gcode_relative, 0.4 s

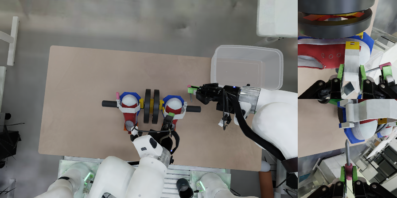R 530 -159 216, 18 79 -58, -56 57 60, 12. L 406 -83 200, 65 -30 -70, 73 2 68, 26. Camera 448 11 819, 5 0 -100, 8 -100 0

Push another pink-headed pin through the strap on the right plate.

T1 G91 G1 X0.0 Y0.0 Z0.0 A0.0 B0.0 C0.0 S0.2
T2 G91 G1 X4.3 Y-0.4 Z-4.8 A0.0 B0.0 C0.0 S0.2
